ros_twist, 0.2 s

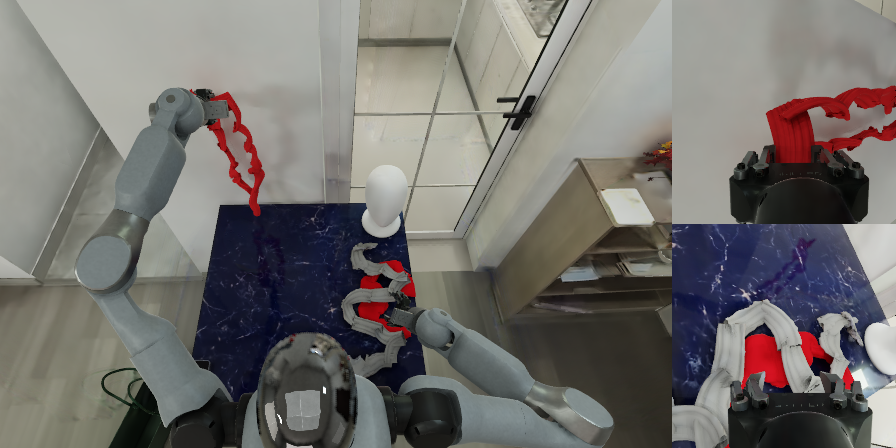R 369 -230 135, 55 26 -79, 82 -34 46, 69. L 815 275 622, 82 0 -57, -57 -4 -82, 40. Camera -85 -33 1344, 55 -3 -84, -5 -100 0

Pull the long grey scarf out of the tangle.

right_twist: {linear: {x: 0.007, y: 0.017, z: -0.005}, angular: {x: -0.07, y: 0.01, z: 0.04}}
right_gripper: {position: 0.068}
left_twist: {linear: {x: 0.000, y: 0.000, z: 0.000}, angular: {x: 0.00, y: 0.00, z: 0.00}}
left_gripper: {position: 0.000}
